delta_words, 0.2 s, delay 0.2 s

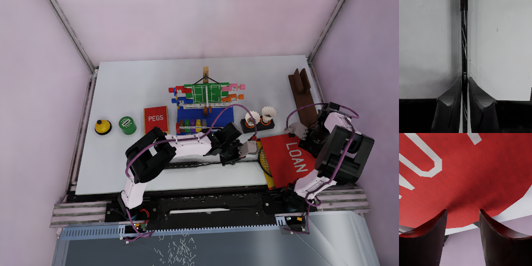R 476 949 409, 1 100 0, 46 -1 89, 40. L 129 960 372, 60 80 -2, 5 -6 -100, 7. Camera 978, -1 88 47, 100 2 0

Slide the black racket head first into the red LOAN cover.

R left 13 down 14 near 6 tipnear 2 tipleft 4 close 1 L right 26 up 14 away 13 tipaway 5 tipright 4 close 7
